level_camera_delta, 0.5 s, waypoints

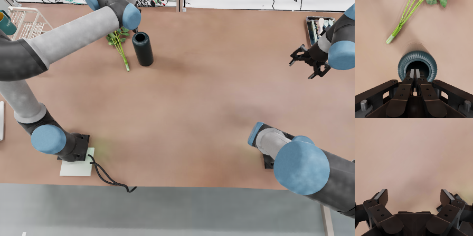R 528 712 451, -1 100 -3, 72 -1 -69, 85. L -212 761 720, 0 100 0, 47 0 88, 1. Camera 1018, 0 95 31, 100 0 0

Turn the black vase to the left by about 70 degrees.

R500500500 L514557499500500500499
